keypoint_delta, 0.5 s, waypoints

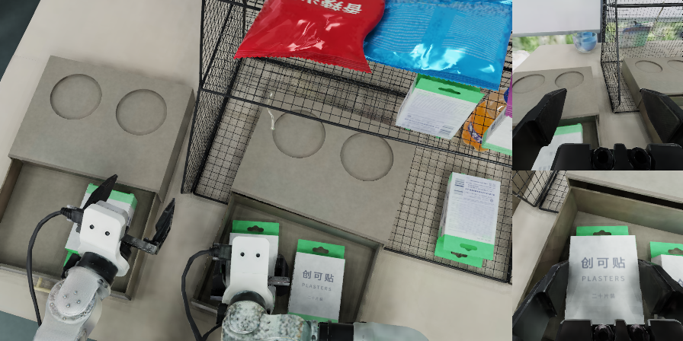R -5 903 202, 7 69 72, 100 -2 -8, 72. L -151 794 267, 37 21 90, 92 1 -38, 81. Camera 934, 0 94 35, 100 0 0

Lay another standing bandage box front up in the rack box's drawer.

R499499500489499500510500498 L500500500504500498496500502
